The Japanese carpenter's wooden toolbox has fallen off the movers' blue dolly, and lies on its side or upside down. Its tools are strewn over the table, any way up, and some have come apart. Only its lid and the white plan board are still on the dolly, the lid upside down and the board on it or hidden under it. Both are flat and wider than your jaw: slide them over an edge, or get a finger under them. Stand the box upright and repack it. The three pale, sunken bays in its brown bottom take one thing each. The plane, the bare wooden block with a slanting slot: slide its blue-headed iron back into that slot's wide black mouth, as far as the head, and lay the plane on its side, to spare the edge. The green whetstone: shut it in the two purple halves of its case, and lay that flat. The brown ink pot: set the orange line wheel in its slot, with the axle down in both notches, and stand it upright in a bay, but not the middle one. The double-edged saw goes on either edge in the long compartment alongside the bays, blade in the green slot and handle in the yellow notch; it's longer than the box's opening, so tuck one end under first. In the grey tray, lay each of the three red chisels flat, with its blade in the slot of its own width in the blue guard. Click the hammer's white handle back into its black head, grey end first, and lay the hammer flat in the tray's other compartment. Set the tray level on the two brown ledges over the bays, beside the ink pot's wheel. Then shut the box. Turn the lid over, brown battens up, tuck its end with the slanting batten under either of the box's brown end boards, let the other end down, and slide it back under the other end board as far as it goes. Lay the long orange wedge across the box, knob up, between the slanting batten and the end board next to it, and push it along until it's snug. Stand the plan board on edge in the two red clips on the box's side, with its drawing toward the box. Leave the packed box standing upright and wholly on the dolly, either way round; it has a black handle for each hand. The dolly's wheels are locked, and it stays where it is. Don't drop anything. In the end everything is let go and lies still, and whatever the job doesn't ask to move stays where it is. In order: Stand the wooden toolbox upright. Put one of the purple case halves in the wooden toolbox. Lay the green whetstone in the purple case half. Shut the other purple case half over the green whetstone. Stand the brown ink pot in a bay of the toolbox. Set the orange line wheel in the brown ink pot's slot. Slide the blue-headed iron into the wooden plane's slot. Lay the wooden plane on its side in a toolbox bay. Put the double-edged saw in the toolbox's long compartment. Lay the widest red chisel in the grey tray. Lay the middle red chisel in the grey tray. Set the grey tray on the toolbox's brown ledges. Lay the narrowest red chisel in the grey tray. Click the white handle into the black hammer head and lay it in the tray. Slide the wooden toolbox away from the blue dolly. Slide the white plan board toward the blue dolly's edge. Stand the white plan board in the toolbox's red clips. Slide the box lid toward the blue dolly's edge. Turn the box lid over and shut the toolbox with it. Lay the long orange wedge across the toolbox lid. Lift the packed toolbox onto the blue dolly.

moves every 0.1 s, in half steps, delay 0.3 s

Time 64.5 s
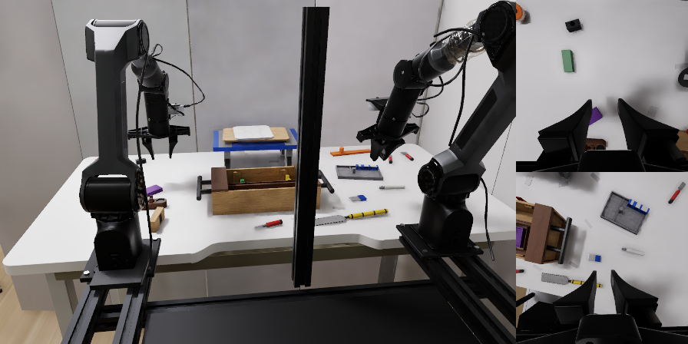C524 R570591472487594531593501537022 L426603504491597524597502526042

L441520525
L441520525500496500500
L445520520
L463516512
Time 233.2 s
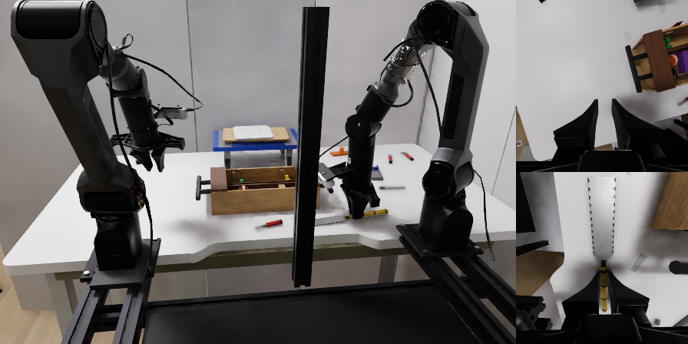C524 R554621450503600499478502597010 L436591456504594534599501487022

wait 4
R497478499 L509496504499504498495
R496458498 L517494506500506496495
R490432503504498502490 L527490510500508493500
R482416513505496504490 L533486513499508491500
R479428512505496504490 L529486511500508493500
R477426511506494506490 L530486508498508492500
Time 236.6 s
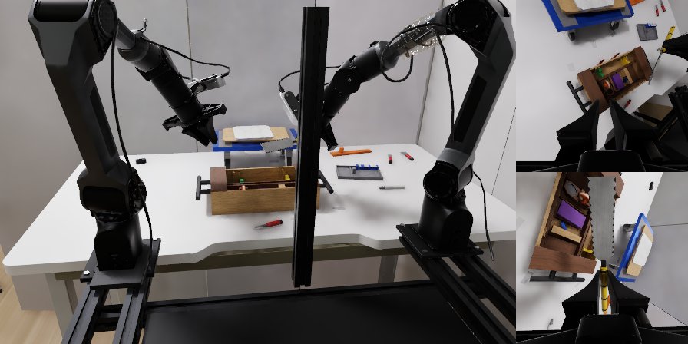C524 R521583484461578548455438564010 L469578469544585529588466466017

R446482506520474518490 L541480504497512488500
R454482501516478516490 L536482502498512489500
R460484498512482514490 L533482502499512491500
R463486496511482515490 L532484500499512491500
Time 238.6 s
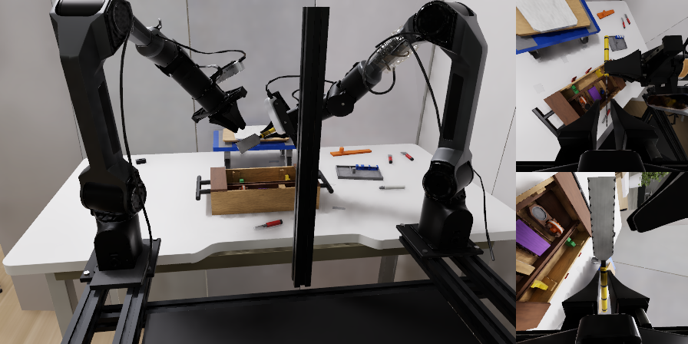C524 R499580485427552544455415527010 L485572474562576522576451457017

R498496501
hold
hold
hold
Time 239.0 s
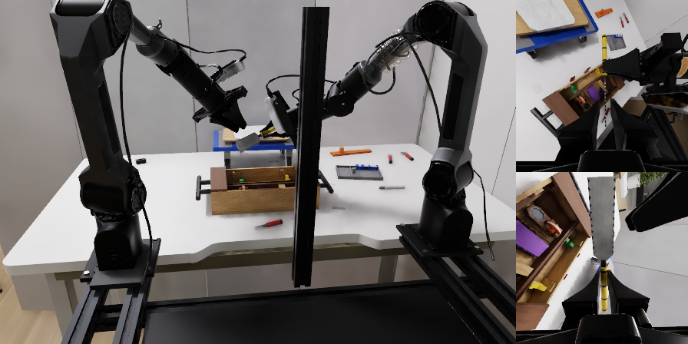C524 R499579485426551544456414527010 L486572473562575521575451456017

L511514503
L519524505
L523530508
L514526508
L509526508
L508524509
L508524509
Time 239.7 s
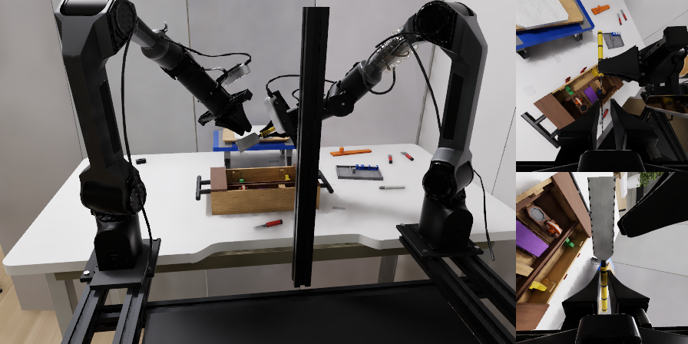C524 R499579485426551544456414527010 L489574473563575519574450455017

L507522508
L506522506
L506522506
L506522506
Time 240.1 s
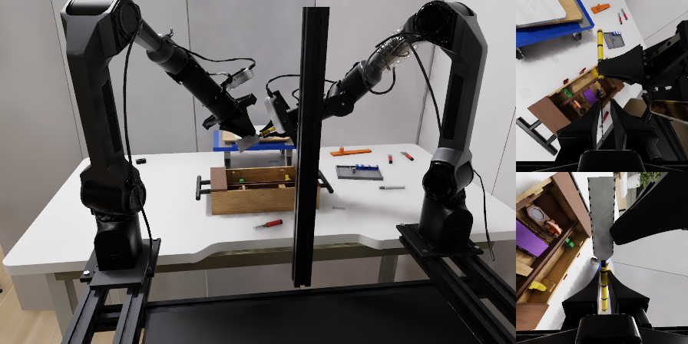C524 R499579485426551544456414527010 L492576474563575519574450455017

L501518506
L498514504
L495510503
L495510503
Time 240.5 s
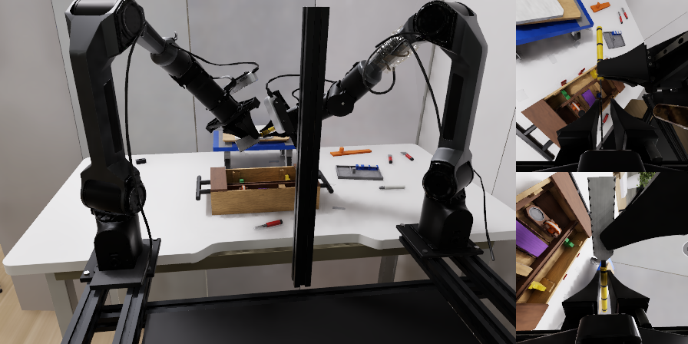C524 R499579485426551544456414527010 L494578474563575520573450455017

L495510503
L495508503
L497508502
L497504502
hold
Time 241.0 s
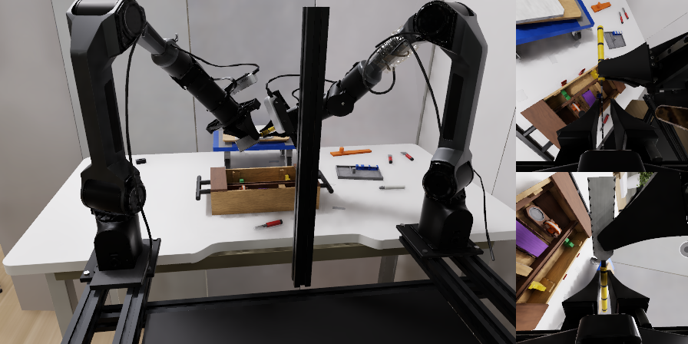C524 R499579485426551544456414527010 L493579475563575520574450455017

hold
L500500500500500500483
L500500500500500500483
hold
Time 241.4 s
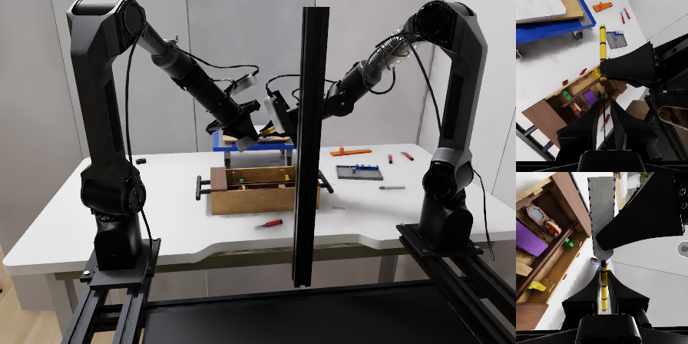C524 R499579485426551544456414526010 L493580475563575521574450455017

hold
hold
hold
hold
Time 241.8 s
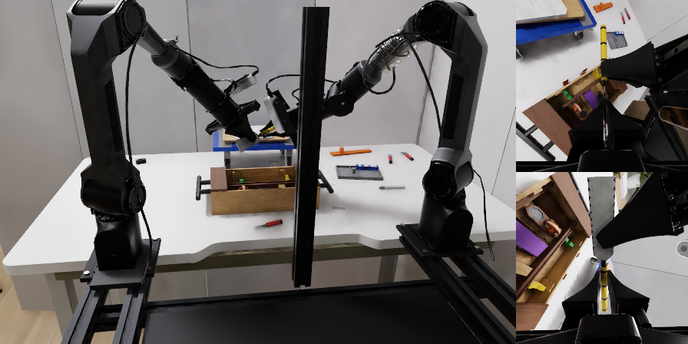C524 R499579485426551544456414526011 L493580475562575521575451456002

hold
hold
hold
R500500500500500500514
R500500500500500500512
R500500500500500500509
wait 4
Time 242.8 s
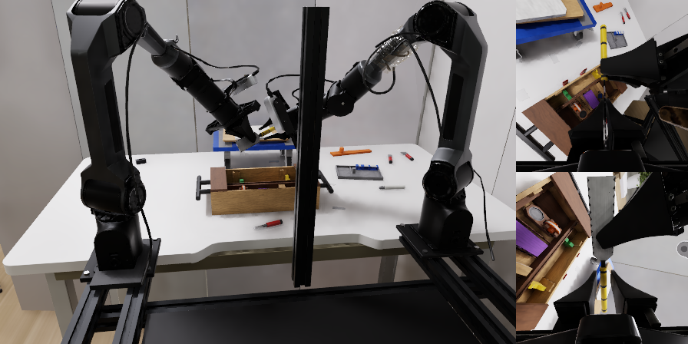C524 R499579485426551544456414526022 L493580475562575521575451455002

hold
R510494494
R519488489
R524486486
R528494484
R524496486
R522500487
R523502489495502496500
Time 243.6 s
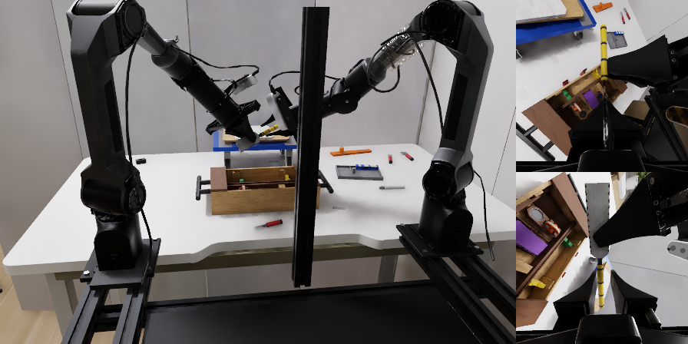C524 R500576484425549544457413525022 L493580475562575521575450455002

R523504489495504496500
R524506490495504496500
R521510492495504496500
R516512495495504496500
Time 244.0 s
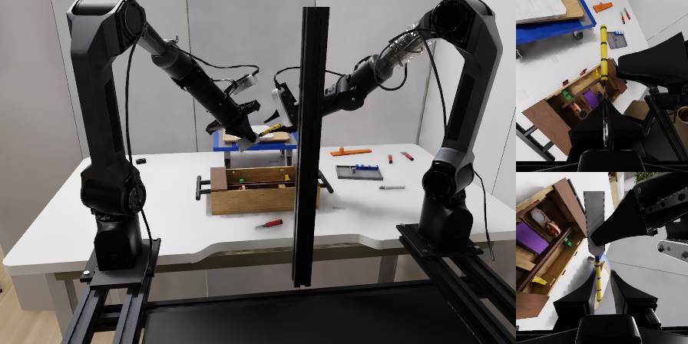C524 R502574483424549544458413524022 L493580475562575521575450455002

R511514496
R511514496
R511512496
R511512496
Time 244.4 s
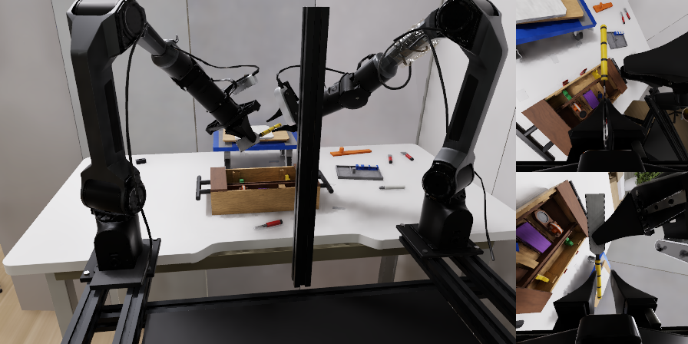C524 R503573482425549544457413525022 L493580475562575521575450455002

R508510498
R504506500
hold
hold
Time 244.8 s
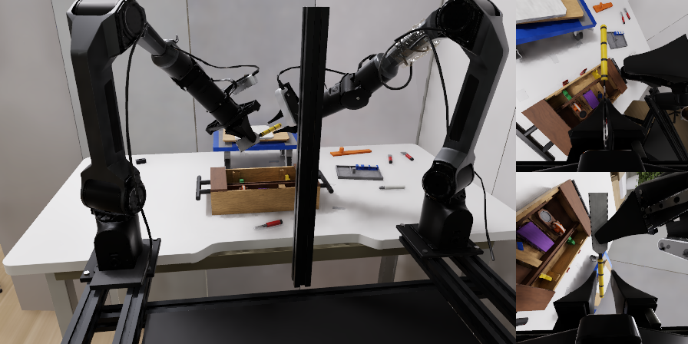C524 R504574482426551544456414526022 L493580475562575521575450455002

hold
R507494496497504502500 L497502502501504502499
R513486495493510504500 L493504504502508503499
R524478493487518505500 L494506506504512507499
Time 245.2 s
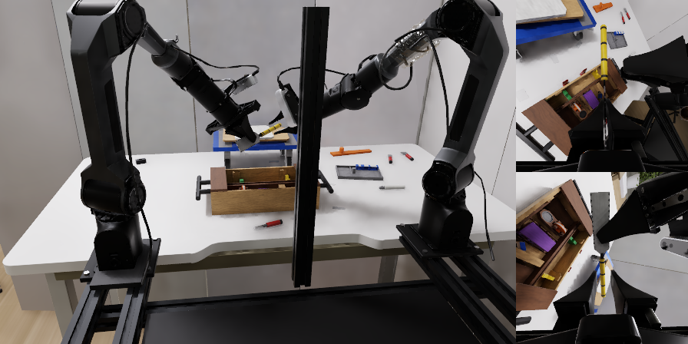C524 R505574482426551544456414527022 L493580475562575521575450455002

R531472494482524506500 L494504506508516509499
R540476493477530509500 L494504506509520511499
R544482493476534510500 L492504507509524511499
R546496492474536511500 L493506508510526513499
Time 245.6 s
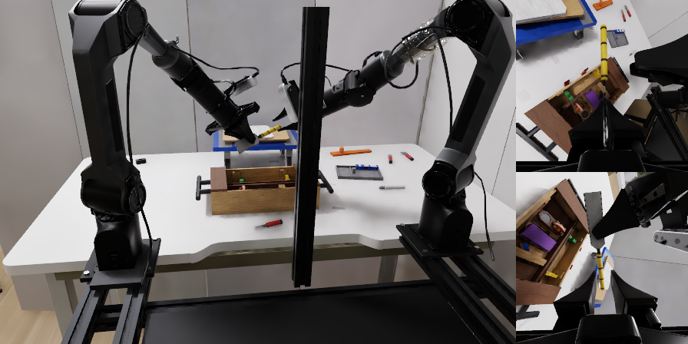C524 R508572482429552547461415534022 L493581475561576520574452453002

R546504492474538511500 L492506507510526513499
R546514492473538509500 L492506507510524513499
R546520492471538510500 L492506507510524513499
R547522493470540513500 L494506506510526513499
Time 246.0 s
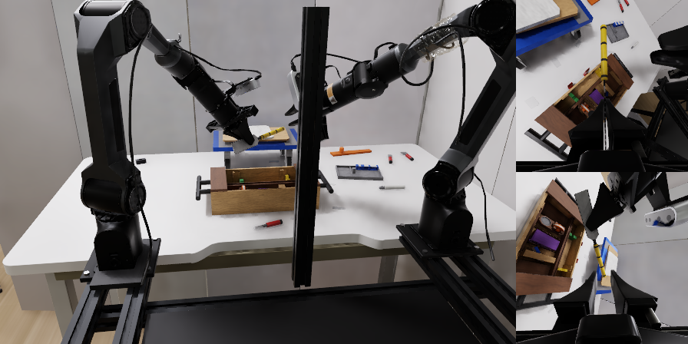C524 R515569481436554554474418551022 L492582477559579516571459443002

R546522492470540513500 L494506506510526513499
R549522492472540512500 L494506506508526514499
R549522492472540512500 L494506506508526514499
R549522492472540512500 L494506506509526511499
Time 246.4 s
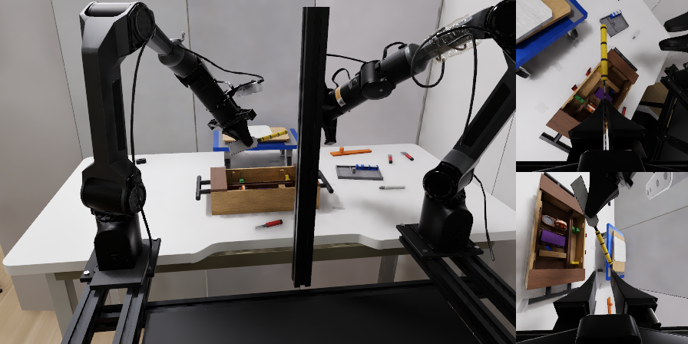C524 R524571480445560559491426567022 L491584478555582513566467432002

R549522492473540513500 L493508504509526511499
R549522492473540513500 L493508504510526513499
R548524491472540512500 L494506506510526513499
R549524492472540512500 L494506506508526514499
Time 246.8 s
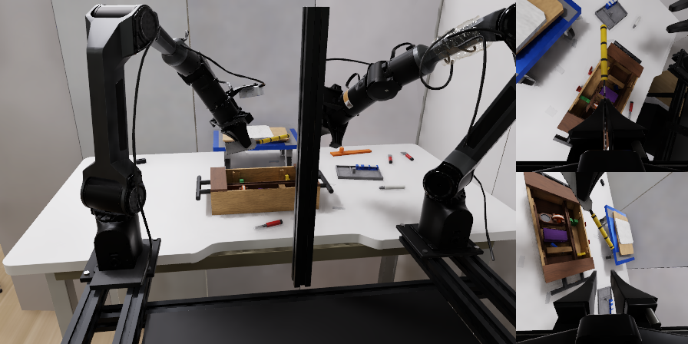C524 R532575479455566561511437577022 L490585479551585510559474423002

R549524492470540513500 L496506505508526514499
R549522492472540512500 L496506505508526514499
R548522491472540512500 L496508505510526513499
R548522491474538511500 L494508506510526513499
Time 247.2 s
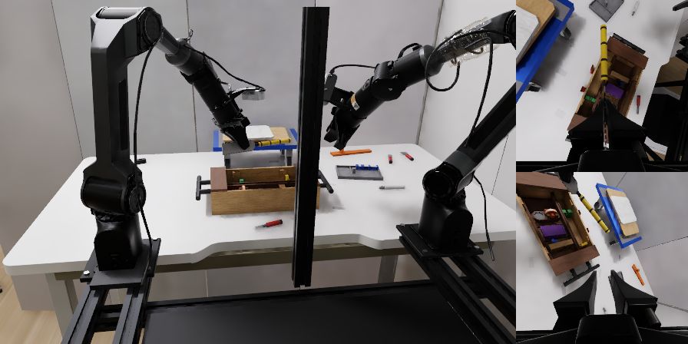C524 R540578478465572560533450580022 L488587481547588508550481415002

R550524490472538512500 L493508504510526513499
R548524491472538512500 L493506504508526514499
R547522489472538512500 L496506505508526514499
R547522489474538511500 L494506506508526514499
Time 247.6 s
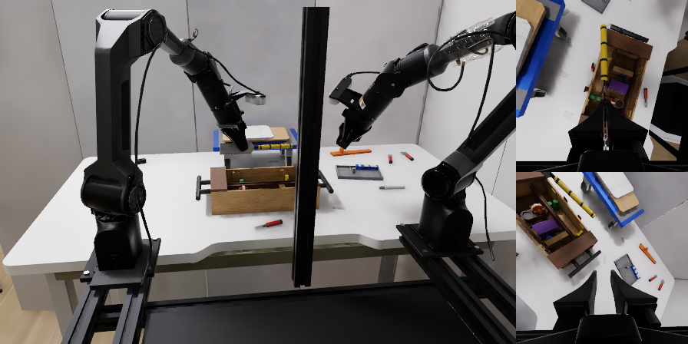C524 R549581477473579556554464576022 L488588482541591507540488409002

R545522490474536511500 L494506506507526512499
R545522490474536511500 L494506506509526511499
R543520491474534511500 L494506506510524513499
R527514494481522507500 L498504504506518510499
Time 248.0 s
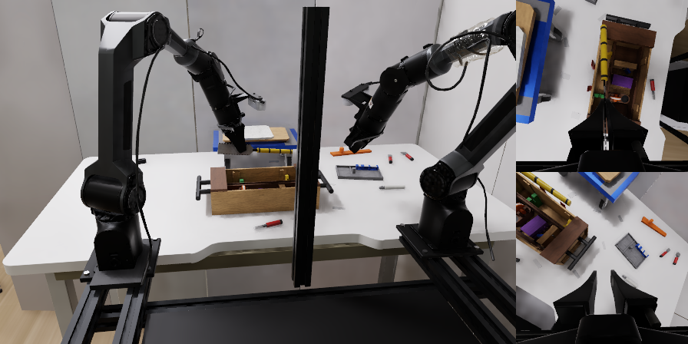C524 R557585475481585548573480565022 L487590483536593505528495404002

R521512497485518506500 L499514503505514509499
R519510501485518506500 L499520503503512505499
R520508502487518505500 L499524503503510505499
R513506502489512504500 L499522503503508505499
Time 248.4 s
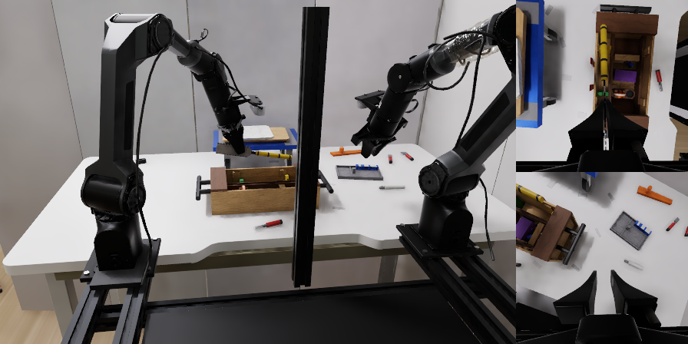C524 R565589473485590540585491552022 L486591484531595505518500402002

R508502502493508504500 L501520502504506502499
R506502503493506504500 L502518503
R507502505493508504500 L501518502
R507502505493508504500 L504520502
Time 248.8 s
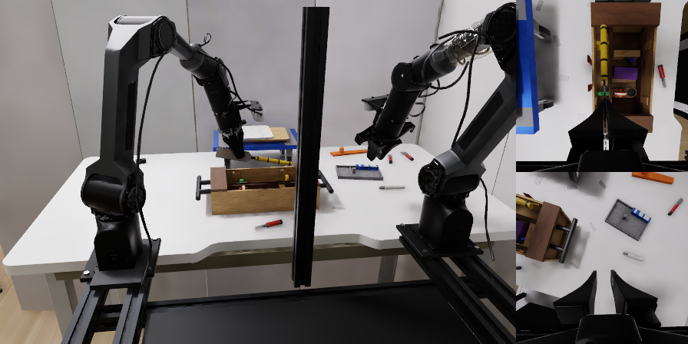C524 R568590472486592535590497544022 L486595484530595504514500401002

R506502506493506504500 L504518502
R501500506 L505512501
R500500507 L504506500
R497498506 L504502500
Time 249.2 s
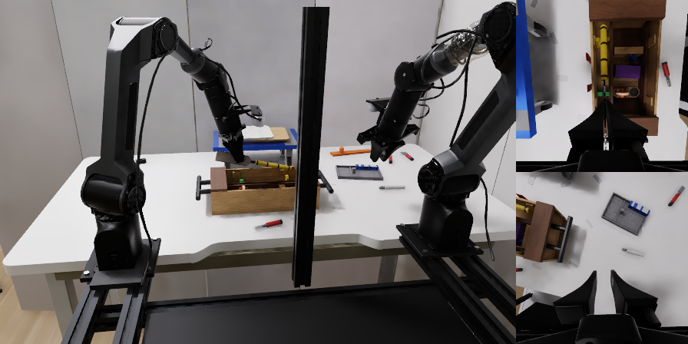C524 R570591472486593533592500539022 L485598484529596504512501401002

R495498507 L504502500
R495498507 L504500500
R495498507 L505500501
R497498506 L504500500
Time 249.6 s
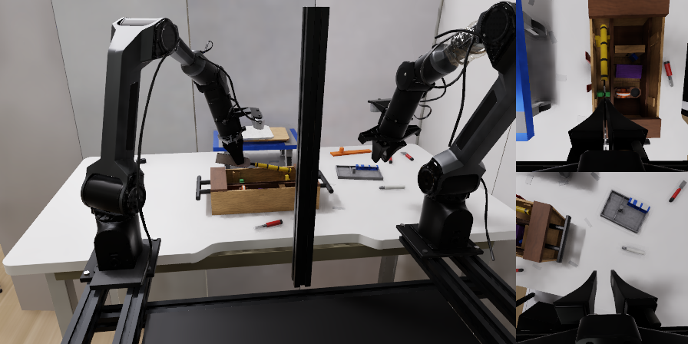C524 R571591471486594532593501537022 L485599484529596504512501401002

R498498504
hold
hold
hold
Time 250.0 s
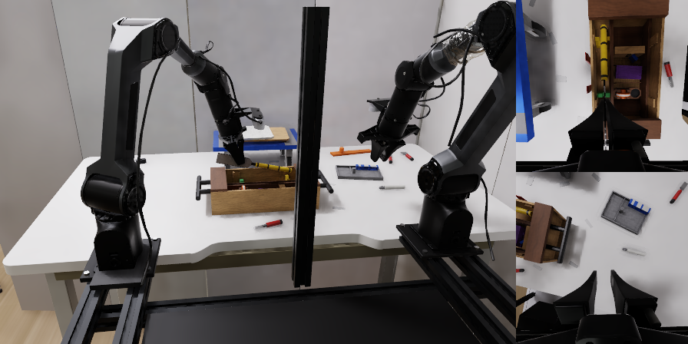C524 R570591472486594531592502538022 L486599484529596504512501401002

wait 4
L504504502
L505508504499498503499
L507512505
L509514504
L509508508
L513504511
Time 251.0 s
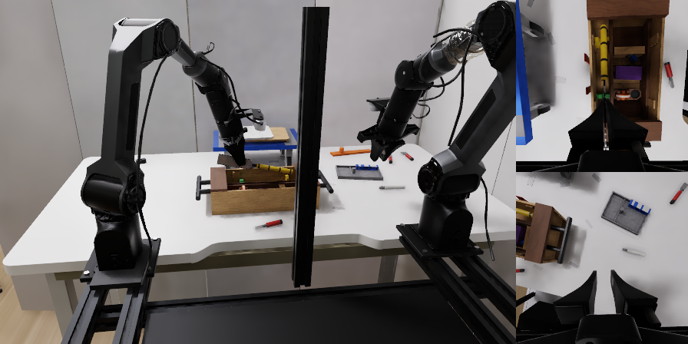C524 R570591472485594531592502538022 L487600483529596504512500401002

L512502509
L513498511
L515498510
L515498510
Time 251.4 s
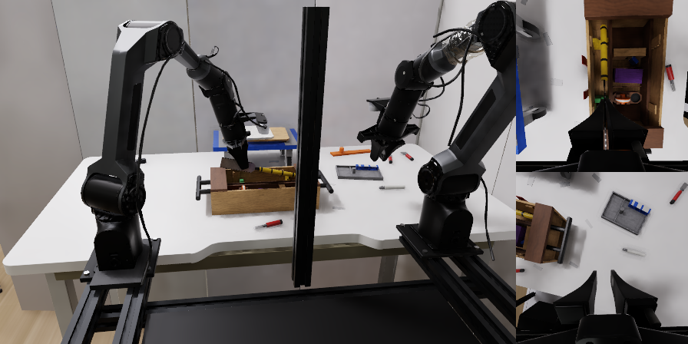C524 R570591472485594531592502538022 L489602483529596503512500401002

L511498507
L512498509
L513498511
L510498510
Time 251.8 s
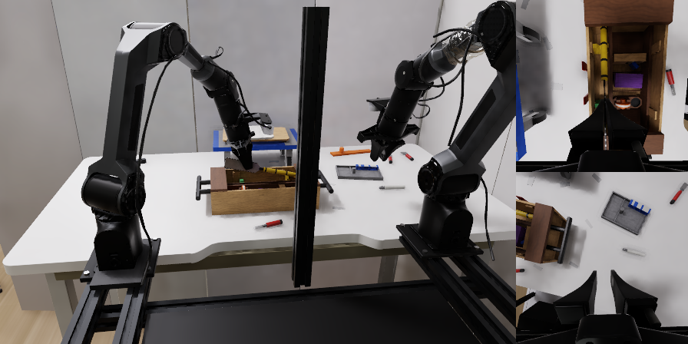C524 R570591472485594531592502538022 L491602483529596503512500401002

L505496509
L502496508
L499498510502500499499
L496500509
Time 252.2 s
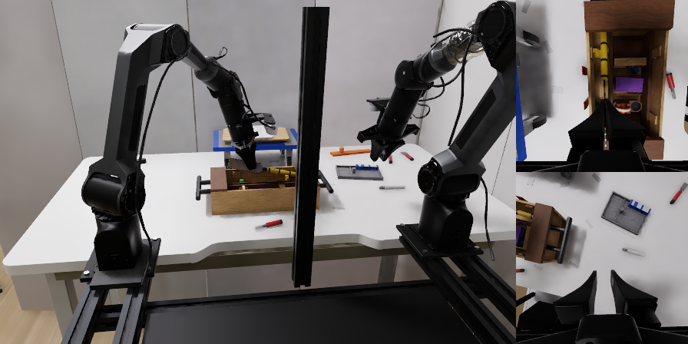C524 R570591472485594531592502538022 L493602484529596504512500401002

L496502509502500496499
L498504508503498494499
L495508507504498491499
L495510507503498489499
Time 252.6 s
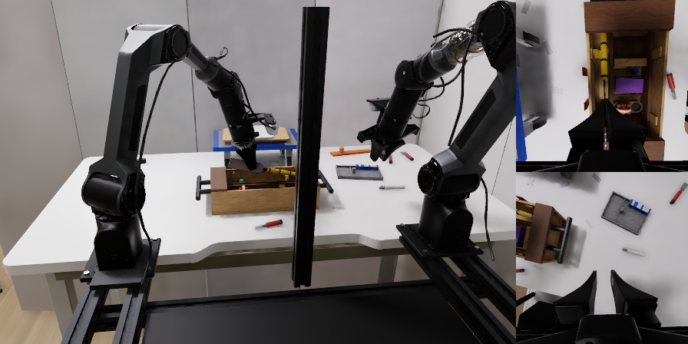C524 R570591472485594531592502538022 L494602484529596504512500401002

L495512507503498489499
L495512507503498489499
L495510507501498490499
L494510506501498490499
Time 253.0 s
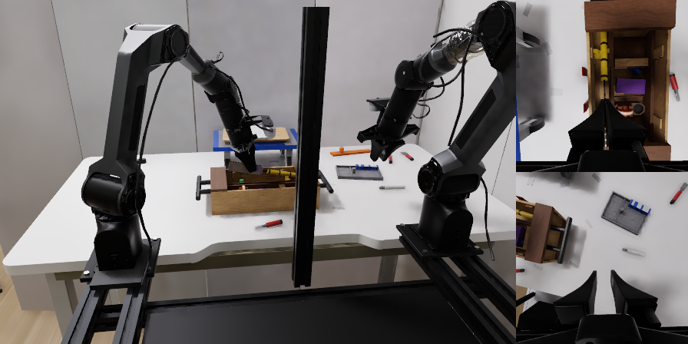C524 R570591472485594531592502538022 L493604484533594504512501401002

L496512505503498489499
L496516505503498489499
L494516506501498490499
L493518504501500490499
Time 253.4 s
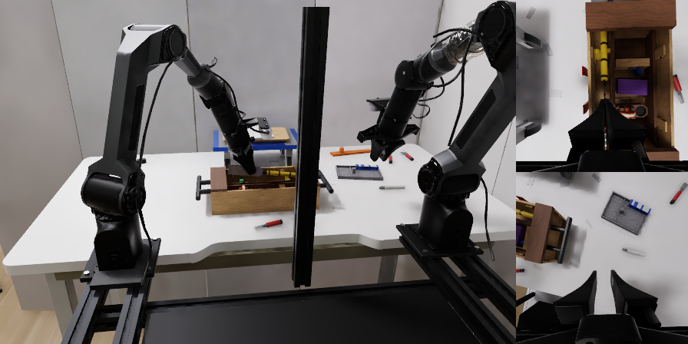C524 R570591472485594531592502538022 L493606484539592505512501401002

L495512503500498493499
L495512503
L495514503500498496499
L495512503
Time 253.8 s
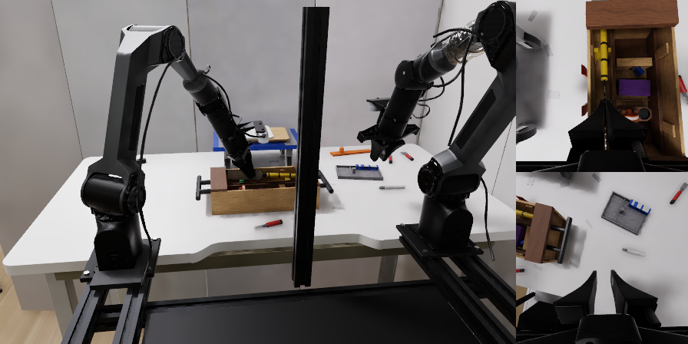C524 R570591472485594531592502538022 L493609485544589506512501401002

L492514502500500493499
L492516502500500493499
L493512504
L495506503
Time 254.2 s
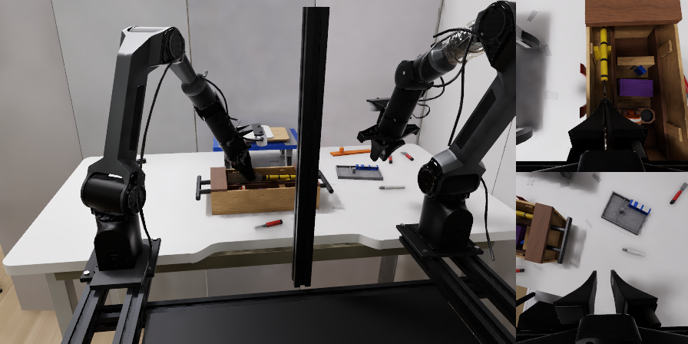C524 R570591472485594531592502538022 L493610485547588507512501401002

L497502502
L495502503
L495502503
L495502503
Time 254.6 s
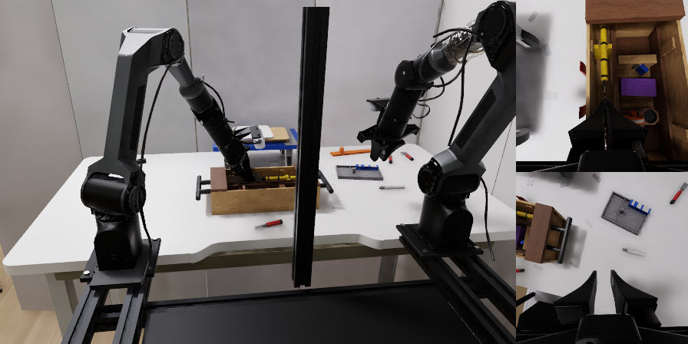C524 R570591472485594531592502538022 L493612485549587507512502401002

L495502503
L497500502
L497500502
L497500502
L497500502
hold
hold
L498500501500498500514
L500500500500498500507
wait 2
L503500498
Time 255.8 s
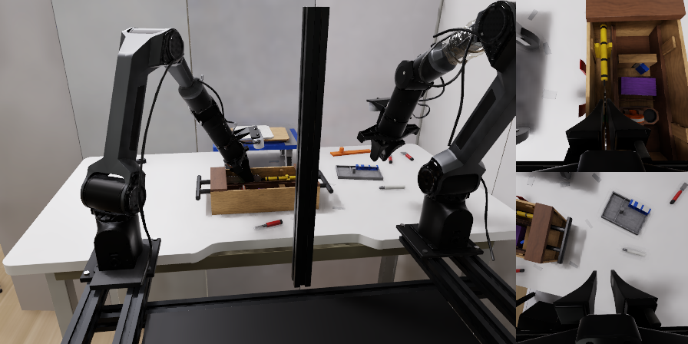C524 R570591472485594531592502538022 L492612485549587507512501401007

L502500496
L503500498
L503500498
L503500498
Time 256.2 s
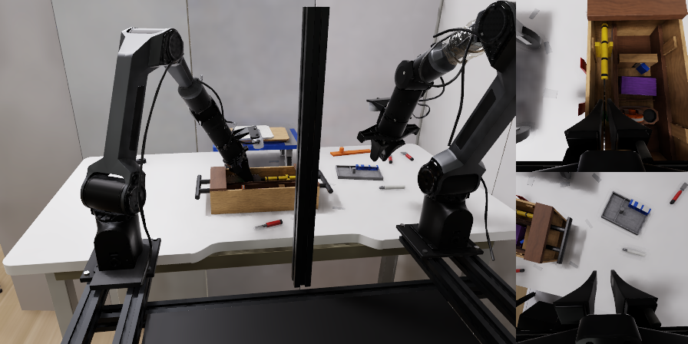C524 R570591472485594531592502538022 L492612485549587507513501401007

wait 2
L502494499
L502490499
L502484499
L501478502
L501470502
L502462499
L505450497
L504440495
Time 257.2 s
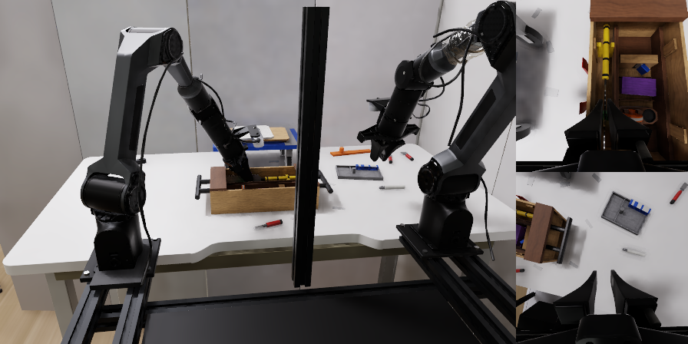C524 R570591472485594531592502538022 L491611486549587508515501401007

L504454495
L504470495
L504486495
L504490495
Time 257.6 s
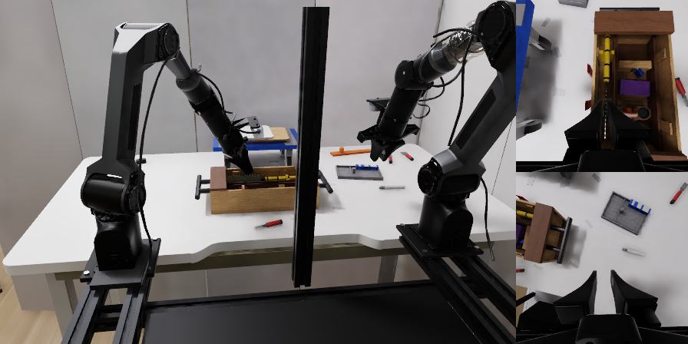C524 R570591472485594531592502538022 L492605486549587509515502401007

L504488495
L504490495
L502490496
L502494499
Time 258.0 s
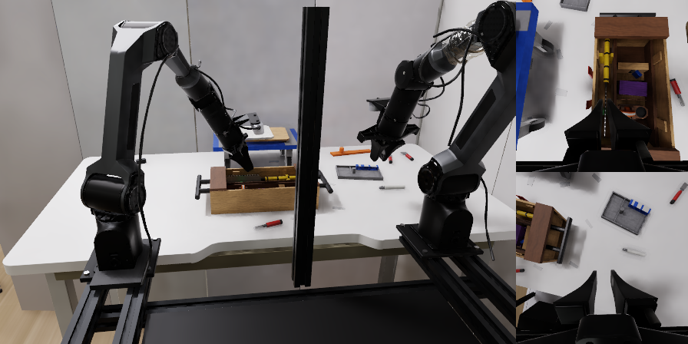C524 R570591472485594531592502538022 L492603486549587509515502401007

hold
hold
hold
hold
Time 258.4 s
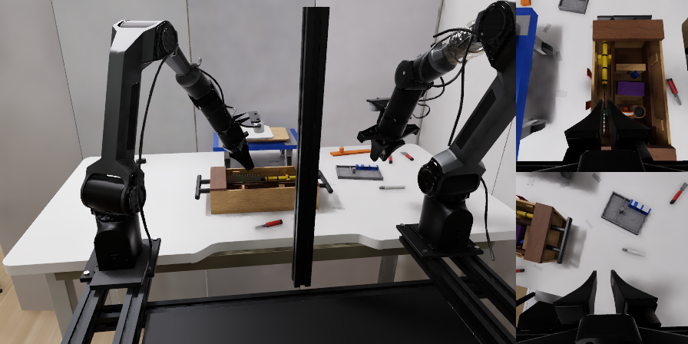C524 R570591472485594531592502538022 L492602485549587508514502401007

R511504515499502498509 L488498495498494501500
R521508527499504498509 L477496492498486501500
R534512547499504498500 L460496484497476502500
R542514561502506499500 L449498479498468504500
R548514571504506500500 L440498480498462504500
R549514573504506500500 L436496482499458505500
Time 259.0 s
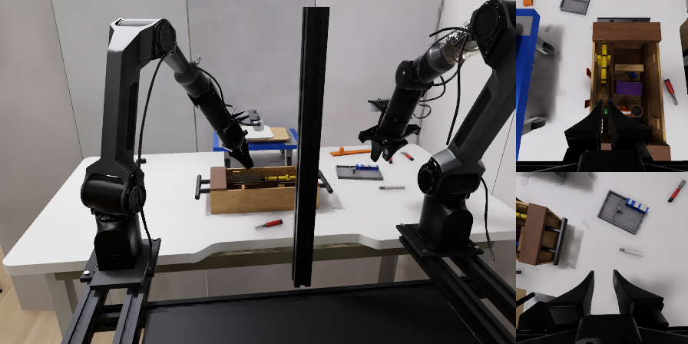C524 R573592475487595530593502536030 L491601484549587508516501401007

R542512561 L445498485498464504500
R542512561502504499500 L447498484498464504500
R545512566502506499500 L444498484499464505500
R541510559 L448498486500466504500
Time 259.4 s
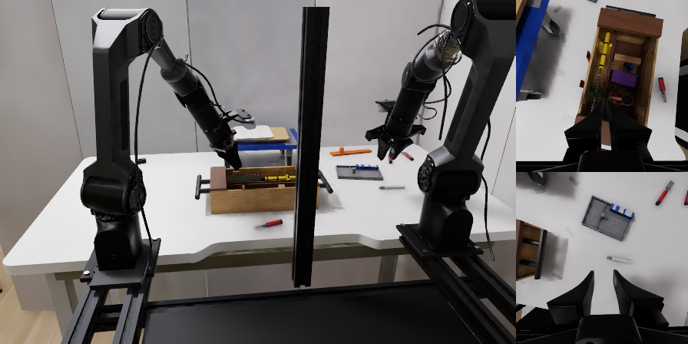C524 R580595485488595529595502533030 L483599479545588515534498406007

R544512560501504497500 L445496485500464504500
R547514565501506497500 L441496481499462505500
R542512557 L447498484498466504500
R544512556499504498500 L446498483498466504500
